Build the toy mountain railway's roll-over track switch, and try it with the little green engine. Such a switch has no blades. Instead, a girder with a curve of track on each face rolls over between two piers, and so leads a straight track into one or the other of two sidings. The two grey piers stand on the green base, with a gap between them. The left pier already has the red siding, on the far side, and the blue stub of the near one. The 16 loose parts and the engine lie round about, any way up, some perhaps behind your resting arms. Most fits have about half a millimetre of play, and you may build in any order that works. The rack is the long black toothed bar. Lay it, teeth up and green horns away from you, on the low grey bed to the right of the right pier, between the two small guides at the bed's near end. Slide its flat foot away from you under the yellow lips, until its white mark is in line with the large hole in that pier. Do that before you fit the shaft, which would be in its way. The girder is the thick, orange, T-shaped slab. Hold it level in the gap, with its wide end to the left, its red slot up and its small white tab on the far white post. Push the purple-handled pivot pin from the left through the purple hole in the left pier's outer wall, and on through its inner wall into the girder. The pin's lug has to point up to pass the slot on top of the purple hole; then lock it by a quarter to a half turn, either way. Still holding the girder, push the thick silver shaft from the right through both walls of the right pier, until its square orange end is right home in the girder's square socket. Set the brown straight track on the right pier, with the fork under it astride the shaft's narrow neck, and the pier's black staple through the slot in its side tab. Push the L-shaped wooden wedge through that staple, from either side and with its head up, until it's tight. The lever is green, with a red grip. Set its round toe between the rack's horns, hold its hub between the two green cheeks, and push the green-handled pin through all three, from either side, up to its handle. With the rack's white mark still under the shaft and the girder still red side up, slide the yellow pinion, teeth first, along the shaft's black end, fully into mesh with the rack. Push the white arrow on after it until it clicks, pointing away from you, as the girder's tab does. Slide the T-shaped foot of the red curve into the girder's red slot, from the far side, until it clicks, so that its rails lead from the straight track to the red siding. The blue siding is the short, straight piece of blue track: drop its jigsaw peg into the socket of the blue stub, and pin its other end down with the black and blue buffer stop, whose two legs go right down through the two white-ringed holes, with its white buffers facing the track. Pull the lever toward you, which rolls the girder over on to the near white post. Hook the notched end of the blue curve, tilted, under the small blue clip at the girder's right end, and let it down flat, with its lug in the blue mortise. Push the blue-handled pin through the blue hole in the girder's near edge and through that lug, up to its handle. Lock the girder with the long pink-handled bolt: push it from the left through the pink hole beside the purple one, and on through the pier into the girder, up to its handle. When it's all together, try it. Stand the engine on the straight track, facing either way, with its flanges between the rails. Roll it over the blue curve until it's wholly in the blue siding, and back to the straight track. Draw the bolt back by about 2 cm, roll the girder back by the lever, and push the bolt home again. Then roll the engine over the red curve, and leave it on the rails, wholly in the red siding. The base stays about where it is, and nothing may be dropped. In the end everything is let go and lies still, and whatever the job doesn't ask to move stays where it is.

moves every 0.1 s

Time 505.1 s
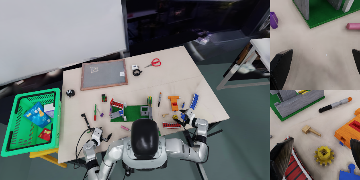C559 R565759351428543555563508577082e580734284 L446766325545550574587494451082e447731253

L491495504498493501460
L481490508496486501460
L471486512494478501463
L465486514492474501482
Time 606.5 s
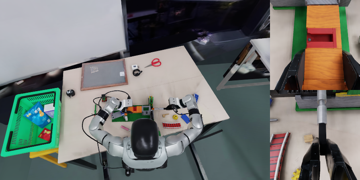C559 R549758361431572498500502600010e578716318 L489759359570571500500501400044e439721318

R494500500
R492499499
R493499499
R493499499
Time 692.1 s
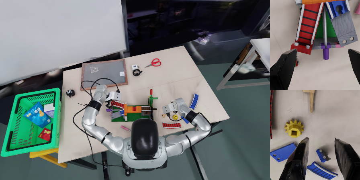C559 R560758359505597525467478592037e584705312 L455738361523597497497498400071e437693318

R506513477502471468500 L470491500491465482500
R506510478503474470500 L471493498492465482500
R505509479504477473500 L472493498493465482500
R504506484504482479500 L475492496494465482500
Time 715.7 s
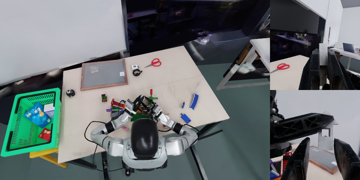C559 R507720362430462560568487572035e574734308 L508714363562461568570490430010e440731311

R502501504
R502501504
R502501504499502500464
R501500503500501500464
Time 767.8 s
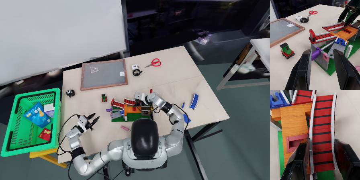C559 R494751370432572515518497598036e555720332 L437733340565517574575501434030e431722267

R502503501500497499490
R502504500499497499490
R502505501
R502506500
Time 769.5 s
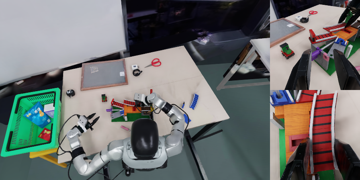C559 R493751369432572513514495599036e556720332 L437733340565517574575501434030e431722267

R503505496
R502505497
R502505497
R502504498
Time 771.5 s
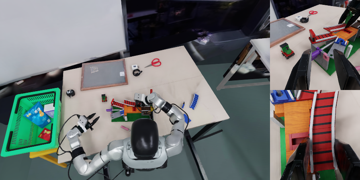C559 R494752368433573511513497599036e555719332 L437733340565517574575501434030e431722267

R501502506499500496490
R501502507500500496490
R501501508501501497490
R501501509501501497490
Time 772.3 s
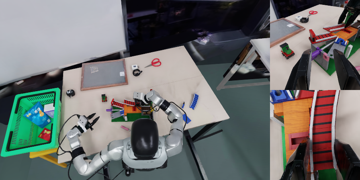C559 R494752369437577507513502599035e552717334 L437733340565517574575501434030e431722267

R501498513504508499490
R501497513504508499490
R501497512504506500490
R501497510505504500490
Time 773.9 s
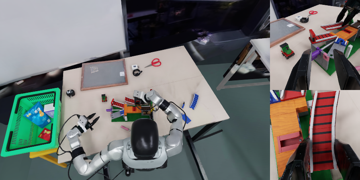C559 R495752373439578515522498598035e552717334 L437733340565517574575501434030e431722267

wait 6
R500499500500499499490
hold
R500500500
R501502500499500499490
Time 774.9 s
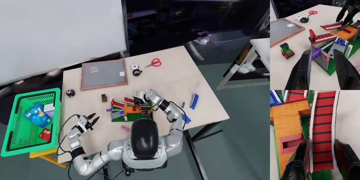C559 R494751373439578514520498598035e551716334 L437733340565517574575502434030e431722267

hold
R501500500500499498490
R500499498
R500500497
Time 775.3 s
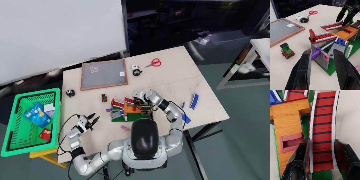C559 R494752372440579513520498598035e551716334 L437733340565517574575502434030e431722267

R500500495
R501500493
R502500494
R501499494
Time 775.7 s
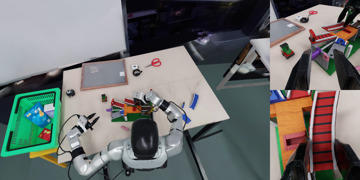C559 R494752371441579514519497598035e552716334 L437733340565517574575502434030e431722267

R500499496499497501490
R500500498499496501490
R500501499499495500490
R501500501500495500490
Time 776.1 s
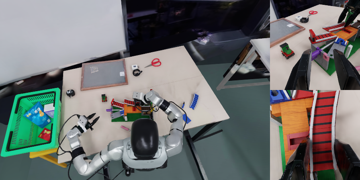C559 R494752370439579510515499599035e552716334 L437733340565517574575502434030e431722267

R501501501501496500490
R501502501
R500503501
R500504501500499499490
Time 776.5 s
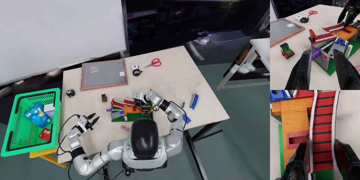C559 R494752370439579509512498599035e552716334 L437733340565517574575502434030e431722267

R500504500
R500503498
R500501497
R500501496
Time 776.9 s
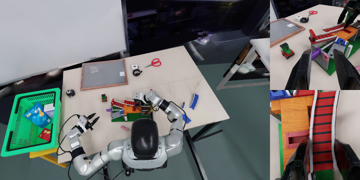C559 R494753369439579508511498599035e552716334 L437733340565517574575502434030e431722267

R500501495
R500500495
R501500494
R500500494
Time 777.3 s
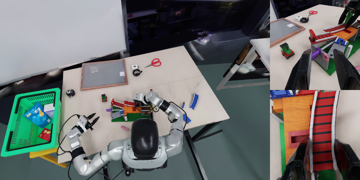C559 R494753368440579509511497599035e552716334 L437733340565517574575502434030e431722267

R500500495
R500500497
R500500498
hold
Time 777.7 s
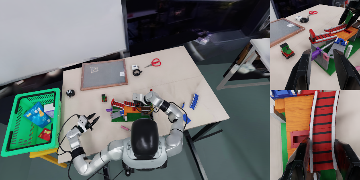C559 R494753368440579509511497599035e553716334 L437733340565517574575502434030e431722267

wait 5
R500501499
hold
R499501498499500500490
R499501498498499500490
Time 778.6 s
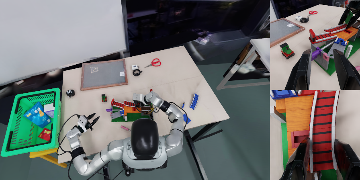C559 R494753367439579509511497599035e553717334 L437733340565517574575502434030e431722267

R499501497
R499501496
R499501495
R499501493
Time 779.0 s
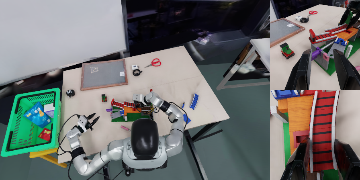C559 R494753366439579508511499599035e553717333 L437733340565517574575502434030e431722267

R499501494
R499501496
R499501498
R499501498
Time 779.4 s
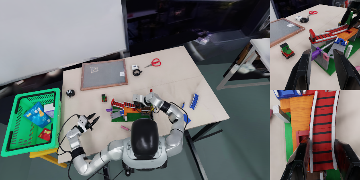C559 R494753366439579508511498599035e554717333 L437733340565517574575502434030e431722267

R499501498
R499501498
R499501498
R499501498
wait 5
R500501496
R499501494
R499500491
R500501491
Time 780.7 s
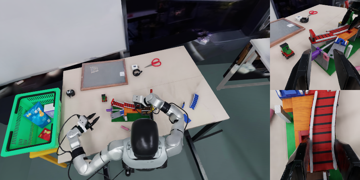C559 R494753365439579508511498599035e554718333 L437733340565517574575502434030e431722267

R500501490
R499501490
R499501490
R500501491
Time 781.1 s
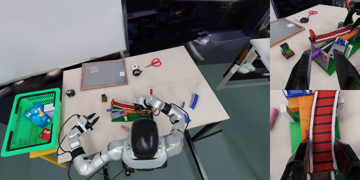C559 R494753362439579509511498599035e555719332 L437733340565517574575502434030e431722267

R500501493
R500501495
R500501497
R499501497
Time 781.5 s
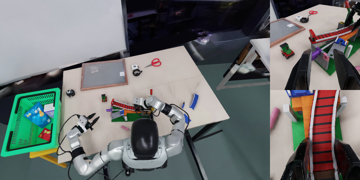C559 R494753361439579509511498599035e556719332 L437733340565517574575502434030e431722267

R499501498
R500501498
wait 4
R500500500
R501500500500500500516
R501500500500500500516
R500500500500500500513
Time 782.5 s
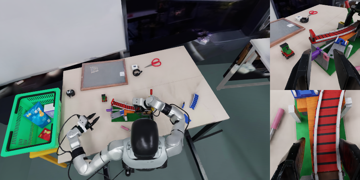C559 R494753359439579505509500600049e556719332 L437733340565517574575502434030e431722267

R501501505
R502501505
R502500505
R503500504
R502500503
R502500503
R502500503
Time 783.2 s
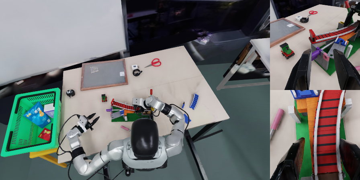C559 R493753359438579506509500600050e556719332 L437733340565517574575502434030e431722267

R502500503
R502500502
R502500502
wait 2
R506493500
R512485499
R520476500499501499500
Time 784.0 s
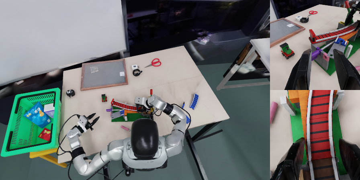C559 R499752361442581509514499599050e559717331 L437733340565517574575502434030e431722267

R520470498499500500500
R534469503497505497506
R544470504496509495506
R552474505494512492500
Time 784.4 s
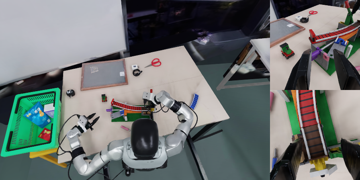C559 R515743364450586512526501597055e566709330 L437733340565517574575502434030e431722267

R555480504493513491500
R558490502492515490500
R562498500491517489500
R562507497492518488500
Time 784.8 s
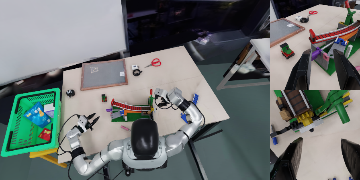C559 R538741364466593512546505589056e574700324 L437733340565517574575502434030e431722267

R561513495492518487500
R558521491492518487500
R558527488491518488500
R555532485492518488500
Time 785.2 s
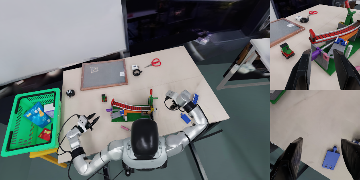C559 R557748361482598507564506576056e578699320 L437733340565517574575502434030e431722267

R553534484493517488500
R546532485495515490500
R541529486496513491500
R529521491498509494500
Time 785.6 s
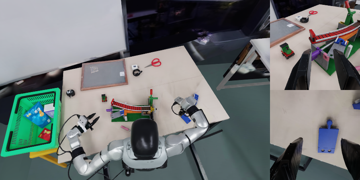C559 R577762353499600499580502560056e581704316 L437733340565517574575502434030e431722267

R521515495500506496500
R511507500501503498500
R503502503
R499498504
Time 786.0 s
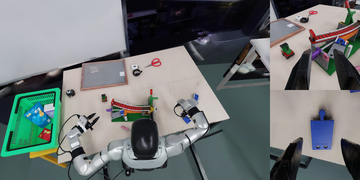C559 R582765351503600498583499556056e582706315 L437733340565517574575502434030e431722267

R497498504
R497498504
R497498504
R498499503
R498499503
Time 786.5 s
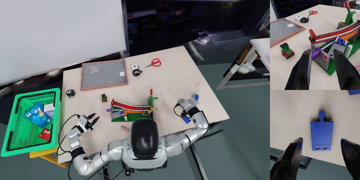C559 R581765352502600499583499556056e582706315 L437733340565517574575502434030e431722267

R498499502
hold
hold
hold
R500508500500499501500
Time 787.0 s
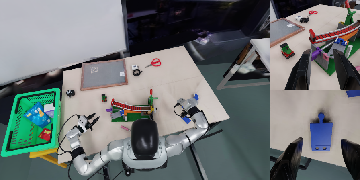C559 R581765353502600499583499556056e582706315 L437733340565517574575502434030e431722267

R500515501
R500516501
R501513501500499501500
R501511500
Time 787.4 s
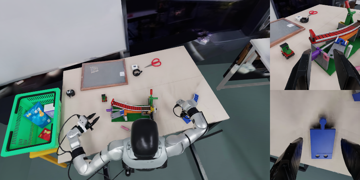C559 R580769353501600499582500557056e581708315 L437733340565517574575502434030e431722267

R501511500
R502509499
R502508500
R502508499
